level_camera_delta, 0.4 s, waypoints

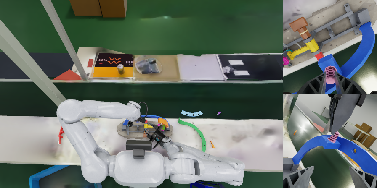R 13 1090 422, -68 14 72, 59 -49 64, 44. L -50 1057 467, 10 97 24, -88 -2 47, 11. Camera 1317, -2 85 53, 100 2 0

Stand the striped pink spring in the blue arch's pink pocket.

R500500499500501500501 L500502498499499500515
